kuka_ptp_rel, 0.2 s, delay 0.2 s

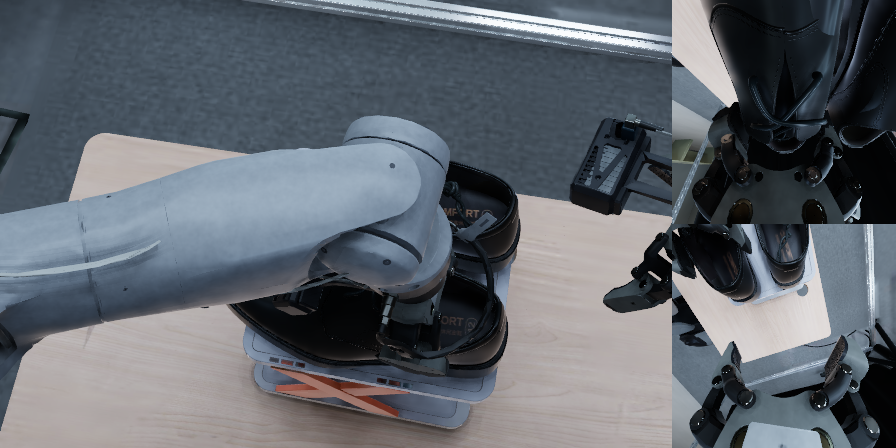R joints 18 -36 -5 -87 6 -37 71, 487 -219 336, 14 38 -92, 94 -33 1, 120. L joints -5 -79 2 -77 -172 30 69, 422 -60 248, -2 -24 -97, 99 -11 1, 95. Camera 189 -7 1048, 36 6 -93, 16 -99 0

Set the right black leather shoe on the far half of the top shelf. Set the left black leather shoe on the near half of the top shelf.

R: PTP_REL {A1 0.26, A2 -0.01, A3 -0.35, A4 -0.01, A5 0.00, A6 0.01, A7 -0.19}
R: GRIP(120.4)
L: PTP_REL {A1 1.25, A2 3.75, A3 -4.34, A4 -5.56, A5 2.67, A6 -1.31, A7 -0.13}
L: GRIP(107.4)
